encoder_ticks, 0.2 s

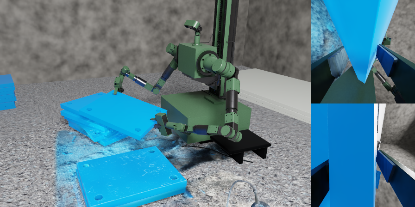R joints 118 -72 -71 -89 -107 -98 28, 531 -343 263, 41 81 -41, 15 39 91, 54. L joints 61 52 -8 -103 0 -5 -136, 351 68 173, 29 -93 -24, 25 -17 95, 51. Camera 938 1742 965, -32 -88 -34, -94 34 0
3393,1226,1240,1031,834,928,2372,54,2748,2636,1953,878,2049,1995,506,51

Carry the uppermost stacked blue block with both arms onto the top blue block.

3394,1225,1241,1030,827,927,2395,12,2744,2635,1956,877,2047,1996,499,50
